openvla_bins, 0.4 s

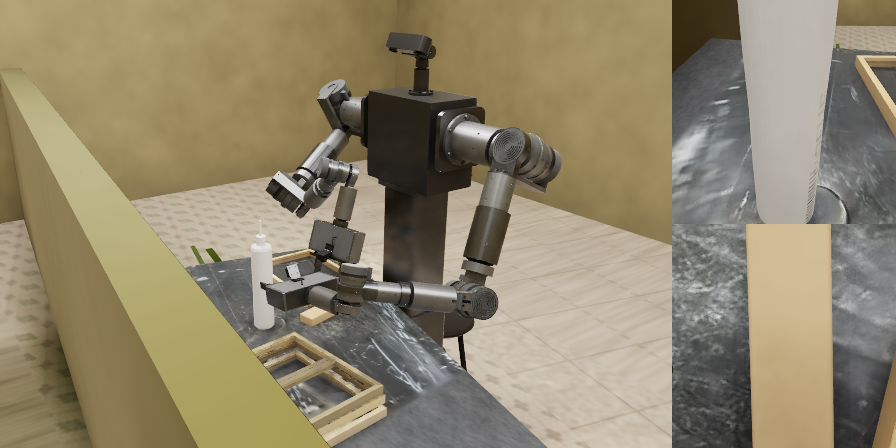R -25 158 1789, -23 97 8, -74 -23 64, 75. L -141 143 1631, -56 -11 82, 83 -19 53, 79. Camera 859, 0 -94 -34

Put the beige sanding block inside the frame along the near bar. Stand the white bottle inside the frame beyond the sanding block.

131 165 140 128 128 128 241 100 118 169 128 128 128 254
